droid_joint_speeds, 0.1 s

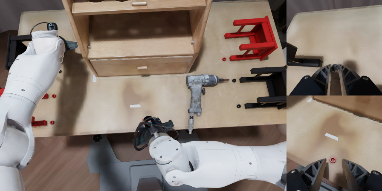R joints -56 -48 4 -127 84 21 -70, 309 -11 31, 56 24 -79, 40 -92 0, 33. L joints 30 -61 -22 -43 -79 41 26, 658 325 40, 54 20 -82, 9 -98 -17, 14. Camera 191 2 771, 29 -1 -96, -8 -100 -1

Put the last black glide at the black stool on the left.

[-0.02, -0.08, -0.02, 0.06, -0.04, -0.02, -0.01, 0.63, -0.04, -0.07, 0.06, 0.21, 0.08, -0.05, -0.17, 1.00]
